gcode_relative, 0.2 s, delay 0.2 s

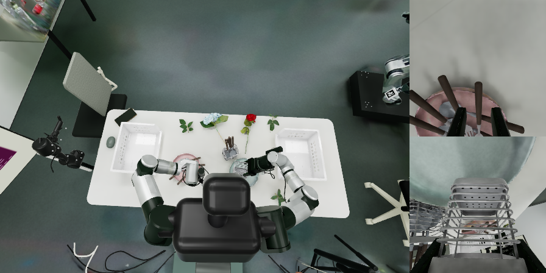R 305 -216 139, -9 66 -75, -96 15 25, 78. L 242 110 104, -2 -3 -100, -85 52 0, 27. Camera 49 44 1434, 35 0 -94, 1 -100 0

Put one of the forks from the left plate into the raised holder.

T1 G91 G1 X-0.3 Y0.0 Z-0.6 A0.0 B0.0 C0.0 S36.4
T2 G91 G1 X0.6 Y-0.4 Z-16.5 A0.1 B-0.2 C0.5 S25.7
